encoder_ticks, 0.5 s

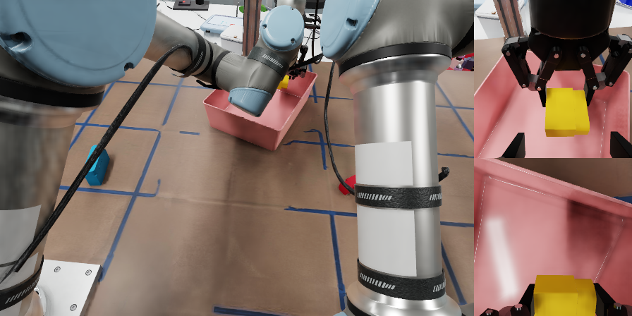R joints 99 -42 53 -92 -88 15, 723 -110 118, -17 2 -98, -10 -100 0, 56. L joints -123 -126 -92 -10 109 -20, 649 -98 166, 70 -7 -71, -10 -100 0, 80. Camera -88 -40 611, 67 5 -74, 9 -100 2
3176,1569,2649,1004,1048,2216,56,649,613,996,1937,3290,1825,80

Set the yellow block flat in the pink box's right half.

3170,1597,2663,963,1046,2209,16,638,656,966,1919,3298,1815,80
